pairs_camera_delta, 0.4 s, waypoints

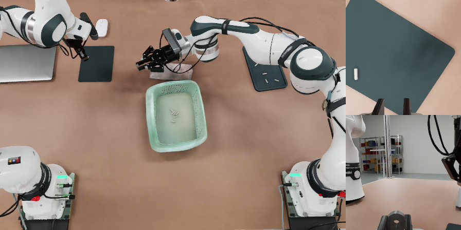R -141 -210 1029, -90 41 -15, -44 -84 33, 22. L -396 -260 1070, -1 34 94, 52 81 -29, 25. Camera 1035, -1 -35 -94

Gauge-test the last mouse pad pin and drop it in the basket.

R: position x=-1 y=+0 z=+0 rotation rx=+0.3 ry=-0.1 rz=+0.0 grip=-22 | L: position x=-50 y=-31 z=+98 rotation rx=-0.7 ry=+1.2 rz=+0.0 grip=-1
